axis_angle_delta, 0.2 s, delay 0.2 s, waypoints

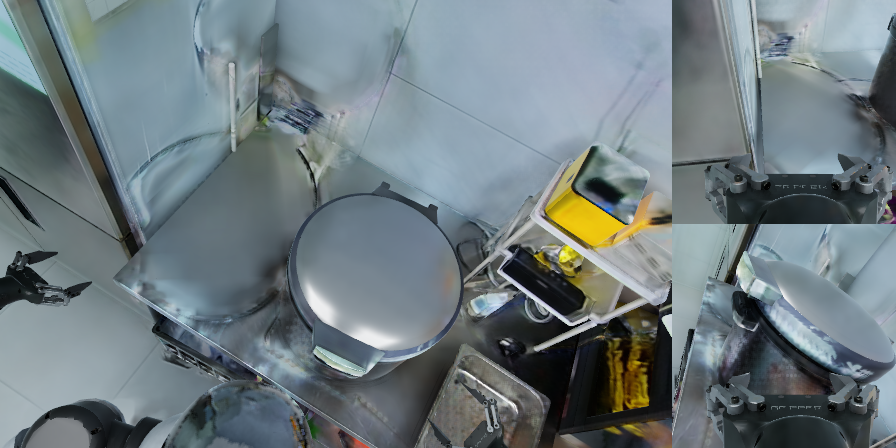R 229 -356 308, 63 65 -42, 76 -42 49, 95. L 298 448 264, 74 -33 -59, -39 -92 2, 102. Camera -1 -4 1196, 53 -5 -85, 22 -96 19

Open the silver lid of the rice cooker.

right position: -0.6 7.9 1.9; rotation: -0.17 -0.69 0.70 26.5; gripper: 8.7
